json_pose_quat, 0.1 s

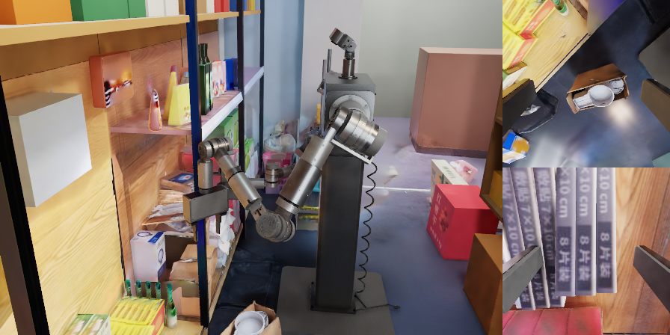R 590 -126 400, 100 6 0, 0 1 100, 70. L 461 406 430, 2 -2 -100, -70 -71 0, 80. Camera 132 1705 1155, 13 -93 -34, -99 -14 0
{"right": {"position": [0.590, -0.126, 0.400], "rotation": [0.486, 0.484, 0.517, 0.513], "gripper": 0.070}, "left": {"position": [0.461, 0.406, 0.430], "rotation": [0.005, 0.925, -0.379, 0.010], "gripper": 0.080}}

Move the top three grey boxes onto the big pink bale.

{"right": {"gripper": 0.067}}
